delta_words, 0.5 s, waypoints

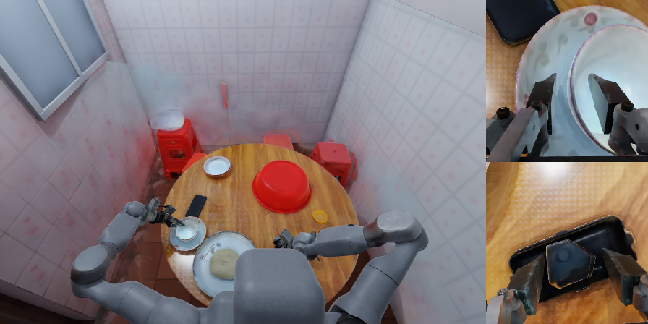R 181 1167 446, -25 94 23, 67 0 74, 57. L -344 1132 601, 55 80 23, 66 -25 -71, 29. Camera 1192, 0 72 69, 100 0 0

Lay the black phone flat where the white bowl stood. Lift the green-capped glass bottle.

R up 23 near 23 tipaway 8 cw 4 tipleft 7 open 3 L left 15 up 28 ccw 1 open 4
